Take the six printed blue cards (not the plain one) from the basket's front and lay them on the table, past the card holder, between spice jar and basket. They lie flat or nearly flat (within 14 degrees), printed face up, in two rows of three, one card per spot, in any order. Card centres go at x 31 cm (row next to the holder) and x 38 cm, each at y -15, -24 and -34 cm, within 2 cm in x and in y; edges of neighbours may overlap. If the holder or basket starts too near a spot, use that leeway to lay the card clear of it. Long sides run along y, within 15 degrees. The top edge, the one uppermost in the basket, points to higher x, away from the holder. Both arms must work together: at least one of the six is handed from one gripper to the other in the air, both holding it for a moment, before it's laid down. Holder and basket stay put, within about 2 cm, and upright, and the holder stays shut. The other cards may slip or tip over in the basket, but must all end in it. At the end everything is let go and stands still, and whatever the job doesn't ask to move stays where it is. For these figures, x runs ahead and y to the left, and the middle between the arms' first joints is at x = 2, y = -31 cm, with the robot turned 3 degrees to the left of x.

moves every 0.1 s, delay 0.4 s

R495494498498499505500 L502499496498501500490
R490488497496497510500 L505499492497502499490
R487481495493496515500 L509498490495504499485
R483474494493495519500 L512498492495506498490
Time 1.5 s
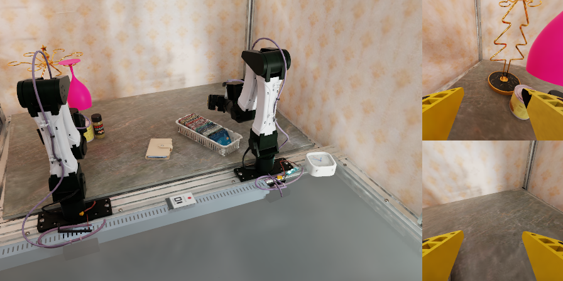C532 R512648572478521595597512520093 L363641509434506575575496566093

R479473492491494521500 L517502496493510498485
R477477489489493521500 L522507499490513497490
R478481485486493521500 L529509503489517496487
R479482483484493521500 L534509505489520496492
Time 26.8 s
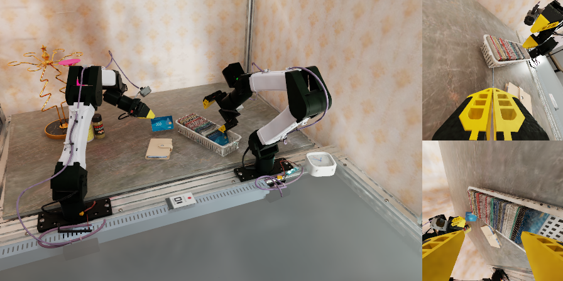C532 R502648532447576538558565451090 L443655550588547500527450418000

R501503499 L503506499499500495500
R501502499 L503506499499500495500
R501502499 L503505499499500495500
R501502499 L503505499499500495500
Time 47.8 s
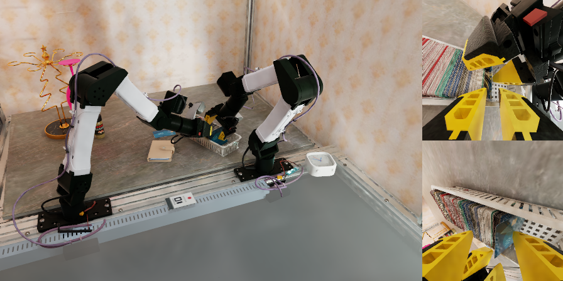C532 R503660528456586524565549443062 L497655521574548547566462436019

R496493507504500502495 L498503499
R497497506502500501500 L497502499
R497499506 L498502499499500501481
R497498506 L498501499499500501481
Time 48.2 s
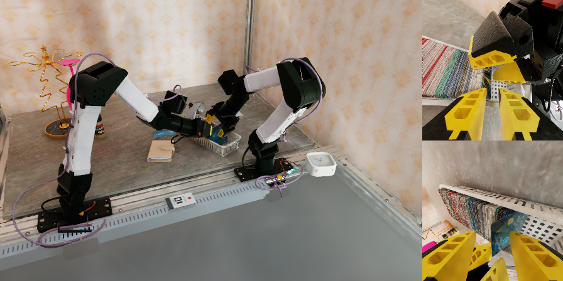C532 R503657528454585527564552444051 L497655521574548547566462436019

R497498506 L498501499499500501494
R497498506 L499501498
R497498506 L499501498
R497498506 L499501498
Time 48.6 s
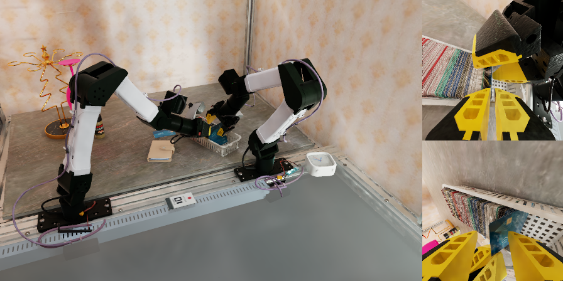C532 R503657528454584527564553445048 L497656521573548548567462436004

R497498506 L499501498
R497498506 L499501498
R497498506 L499501498
R497497506 L499500498
R497497507503501501500
R498497505502501501500
R500499502501501500500
R502501500499501499500
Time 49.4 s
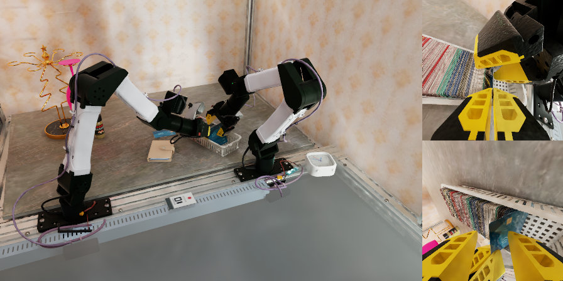C532 R503657528454584527564553444048 L497656521573549548568462437001

R502502499
R503503498498501498511
R504504496497501497511
R504503496497501497506
R504502497
R504501497
R504501497
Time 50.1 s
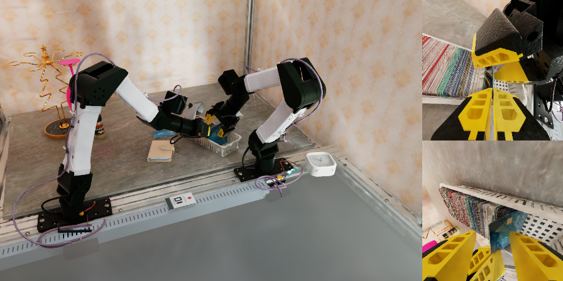C532 R503657528454585526564552444055 L497656521573549548568462437001

R504501497
R504501497
R504501497
R504501497
R504501497
R504501497
R504501497
R504500497
R503500498
R502499500
R501498501
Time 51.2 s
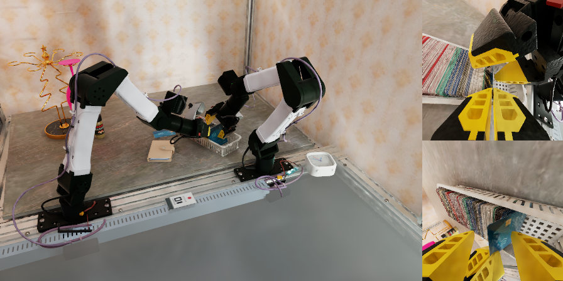C532 R503658528454585525565551443058 L497656521573549548567462437001

R500498501
R500498501
R500498501
R500497502
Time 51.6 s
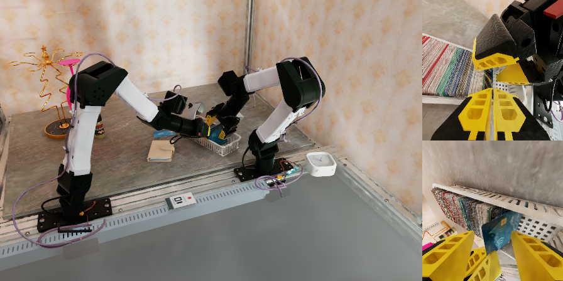C532 R504659527456586524565549442058 L497656521573550548567462437001

R500498501
R500498501
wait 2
R498500503
R496502505501500501500
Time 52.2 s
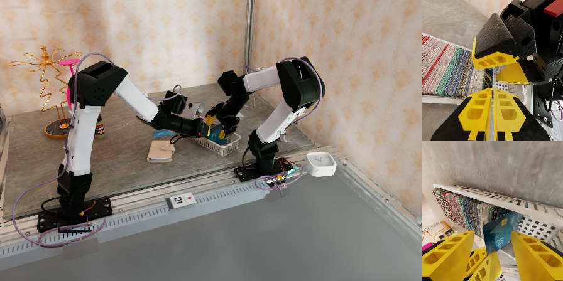C532 R504658527456586524566549443058 L497656521573550548567462437001

R495501507502500501494
R494500509503500502494
R494498509504500502492 L499500501
R494497509504500503495 L498500502
R495497508503500503500 L498500502
R495497508503500502500
R495497508503500502500
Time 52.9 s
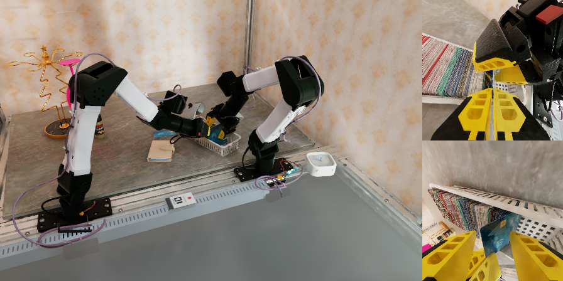C532 R503659527457587523566548442052 L497656521573550548567462437001

R495497508503500502500
R495497508503500503500
R496497508503500503500 L500500500500500500514
R496497508503500502500 L500500500500500500512
R495497508503500503500 L499500500500500500509
R495497507503500503500 L499499502
R495497508504500503500 L499498503
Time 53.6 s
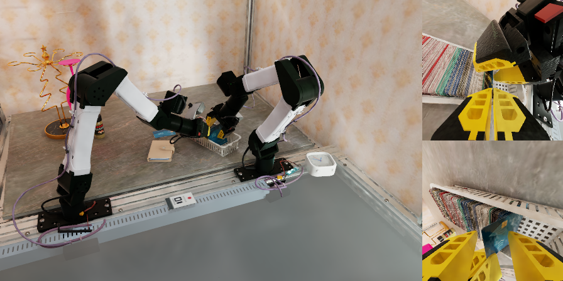C532 R503659527457587523566548442049 L497656521573550547567462437002

R495497508504500503500 L499499503
R496497508504500503500 L498492505503498499500
R496497508504500503500 L497485507504497498500
R496497508504500503500 L497486507504497498500
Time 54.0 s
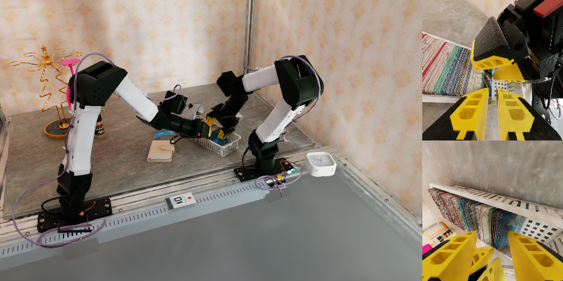C532 R503659527457587523566548442049 L497656520573550546567461436012

R495497508504500503500 L497490507503497499500
R495497508503500503500 L497497506502497500500
R495497507503500503500 L497501506
R496497507503500503500 L497500506
R495497507503500503500 L497500506
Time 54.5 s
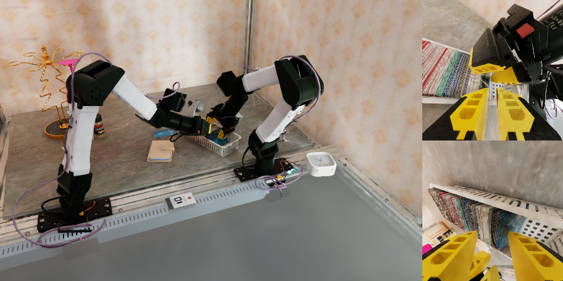C532 R503659527457587523566548442049 L497653520574548547566461435012

R495497507503500503500 L497502506
R495497507503500502500 L497503505
R495497507503500503495 L498504505501498501488
R496497507503500503495 L498505505501498501488
R496497507503500503500 L498506505
R495497507504500503500 L498507505
R497498504502500502500 L498507505
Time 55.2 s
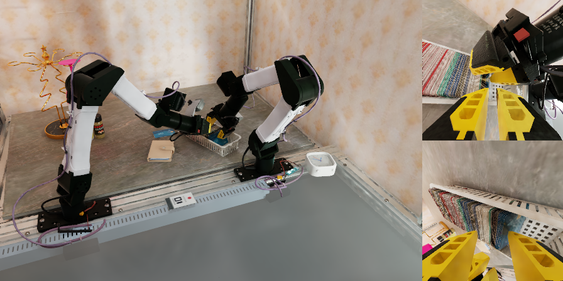C532 R503659527457587523566548442048 L497652520574548547566461435008

R499500502501500501500 L498507505
R500501500500500500500 L498507505
R502502498499500499500 L498507505
R503503497 L498507505
R504503496497501499512 L498506505
R504504494497500498512 L498506504
R504504494497500498507 L498506504
R504504494497500498500 L498506504
